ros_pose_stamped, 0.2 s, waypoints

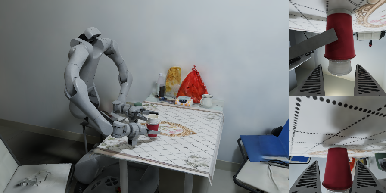R 469 -107 55, 31 88 -36, -94 34 1, 115. L 463 -94 146, 92 -38 9, 38 93 1, 102. Camera 958 -1612 868, -32 88 -34, 94 34 0
right_pose: {position: {x: 0.4686, y: -0.1073, z: 0.0555}, orientation: {x: -0.472, y: 0.676, z: 0.329, w: 0.461}}
right_gripper: {position: 0.1147}
left_pose: {position: {x: 0.4628, y: -0.0942, z: 0.1461}, orientation: {x: 0.134, y: 0.661, z: -0.140, w: 0.725}}
left_gripper: {position: 0.1017}

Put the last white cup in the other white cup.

right_pose: {position: {x: 0.4699, y: -0.1157, z: 0.0655}, orientation: {x: -0.471, y: 0.672, z: 0.329, w: 0.466}}
right_gripper: {position: 0.1179}
left_pose: {position: {x: 0.4443, y: -0.0859, z: 0.1497}, orientation: {x: 0.138, y: 0.658, z: -0.158, w: 0.723}}
